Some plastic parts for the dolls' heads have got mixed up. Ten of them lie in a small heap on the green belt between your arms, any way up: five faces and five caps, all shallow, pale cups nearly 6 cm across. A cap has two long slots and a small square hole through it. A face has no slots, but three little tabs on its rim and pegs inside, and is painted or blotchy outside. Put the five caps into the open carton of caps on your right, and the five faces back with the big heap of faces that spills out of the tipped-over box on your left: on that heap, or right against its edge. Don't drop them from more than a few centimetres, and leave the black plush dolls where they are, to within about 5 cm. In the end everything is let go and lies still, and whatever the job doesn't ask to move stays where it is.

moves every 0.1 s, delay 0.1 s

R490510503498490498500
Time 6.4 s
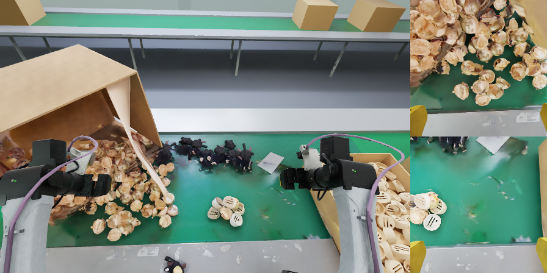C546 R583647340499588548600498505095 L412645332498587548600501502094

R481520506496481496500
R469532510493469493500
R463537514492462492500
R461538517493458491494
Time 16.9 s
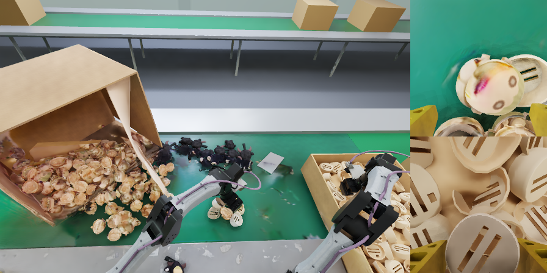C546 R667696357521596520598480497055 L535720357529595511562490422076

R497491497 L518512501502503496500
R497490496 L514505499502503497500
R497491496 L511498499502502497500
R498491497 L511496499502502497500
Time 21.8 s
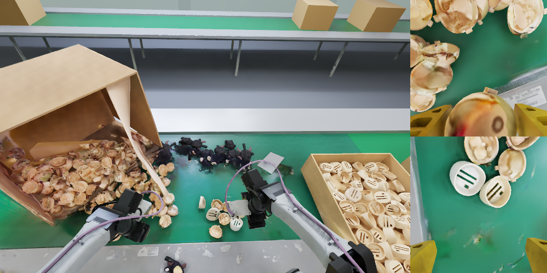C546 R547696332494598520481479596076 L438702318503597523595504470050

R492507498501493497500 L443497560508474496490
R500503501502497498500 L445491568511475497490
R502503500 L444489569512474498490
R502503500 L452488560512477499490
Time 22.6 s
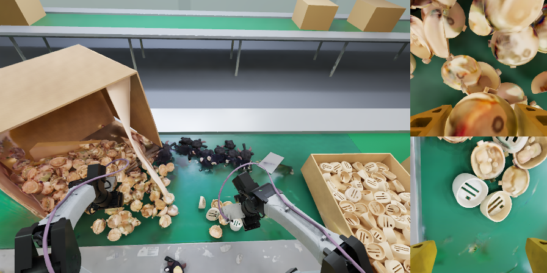C546 R544698331495598520473479594076 L406706344495597523598500518050

L497487510506497500490
L497487510506497501490
L497487510506497501490
L497488509506497501490
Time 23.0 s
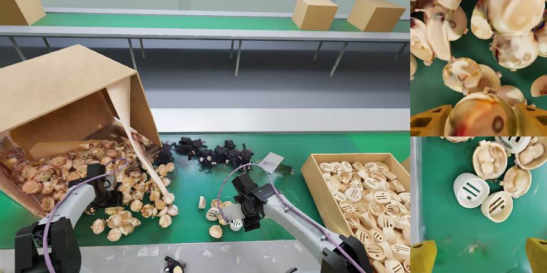C546 R544698331495598520472480594076 L406706344495597524598500520050

L497490507505498501490
L498492504504499501490
L498493503503500501490
L499494502
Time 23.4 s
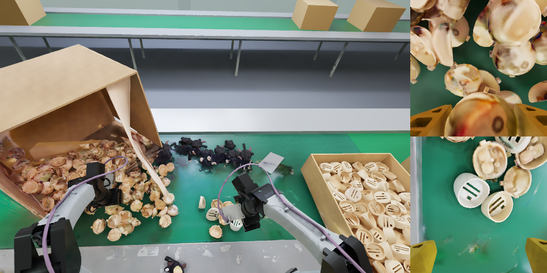C546 R544698331495598520472480594076 L406704346495596527598499522050

L499497501
hold
hold
hold
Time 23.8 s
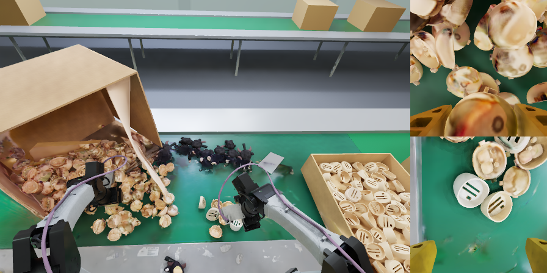C546 R544698331495598520472479594076 L406703347494596528598499522050

R499512504491497501500 L500511500
R498523509482494501500 L499521500
R496536511475492502500 L499535501
R496540512474492503500 L500549498497500499490
R494538503482493504500 L501549497496500499490
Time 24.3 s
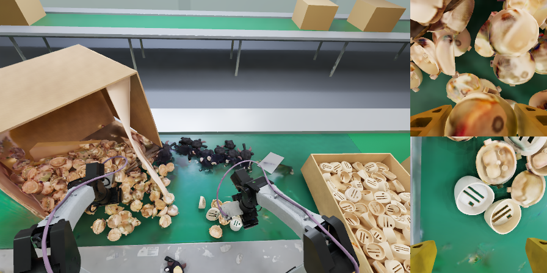C546 R543706334496600505469494595076 L405706348493595531598500522050

R494534497489495504500 L501542497496500499490
R493532495495497504500 L500531499
R494536496497498503500 L500527499
R495537497497499502500 L501524496
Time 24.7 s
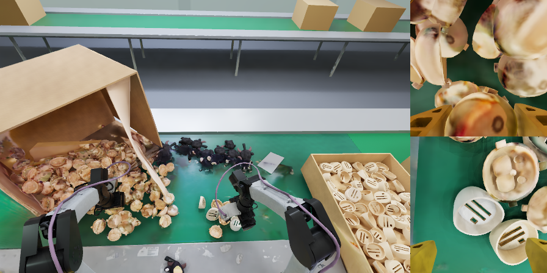C546 R543716334494600494465503593076 L405715349494595531598500522050

R494536499498499502500 L502521493496500499490
R494524500 L502518492496500499490
R495515501 L502517491496500499490
R497509499 L503517490495500499490
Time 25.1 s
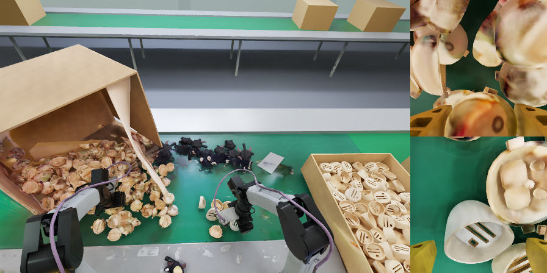C546 R542724334493600494464503593076 L404716350493594532598500522050

R499508497496500500500 L503517489494500499490
R500508495495500500500 L503515490495500499490
R500508494495500500500 L502512491496500499490
R500505496496500500500 L502512491496500499490
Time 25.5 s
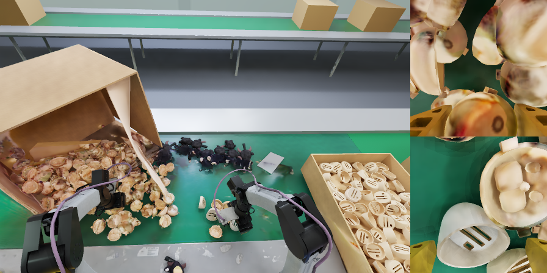C546 R541726334493600494464503593076 L405717350493595532598500522050

R500502497 L502513491496500499490
L502513491496500499490
L502512491496500499490
L502512491496500499490
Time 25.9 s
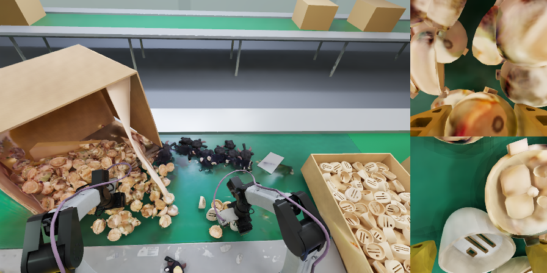C546 R541727333492599492464505593076 L405717350493595532598500522050

L502513491496500499490
L502513491496500499490
L502513491496500499490
L502513491496500499490
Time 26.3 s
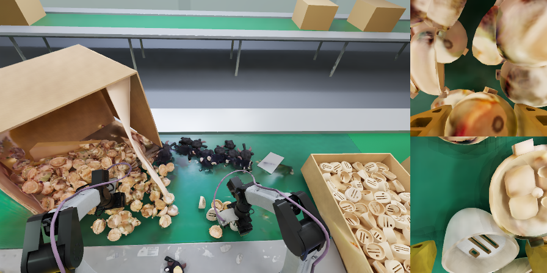C546 R541727333493599491464506593076 L405717350493595532598500522050

R499499502 L502512491496500499490
R499499502 L502512491496500499490
R499499502501500500460 L502513491496500499518
R500500501501500500460 L502513491496500499518
R500500501501501500464 L502513491496500499516
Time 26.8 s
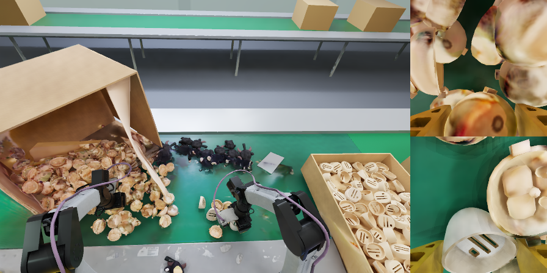C546 R541727333493599491464506593058 L405717350494595532598499522059

R500500500500501500466 L501513490495500500500
R500500500500501500466 L501513490495500500500
R500500500500501500466 L501513490495500500500
R501486502 L502500487495500499500
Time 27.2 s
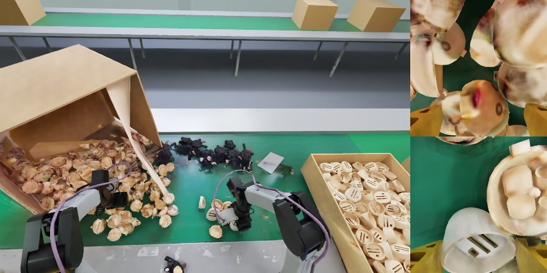C546 R541727333493599491464506593057 L405717350493594533598499522067

R503472503 L504486483494500499500
R505456504 L514472472494503498500
R509445504 L524458464495506498500
R526443500502509500490 L541456459499511499500
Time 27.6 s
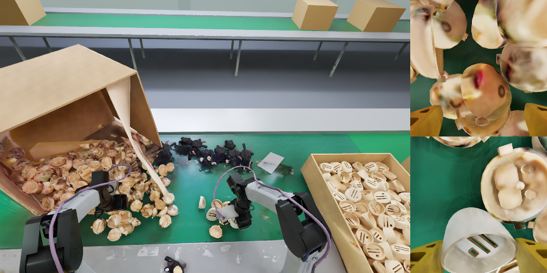C546 R541720335493599491464506593057 L406716345494596527598500522067

R541447495501517499490 L557465452499515498500
R563455489500529497490 L567479443496517497500
R574460488500536497490 L566485441495516497500
R580463488501540496490 L563484444496515497500
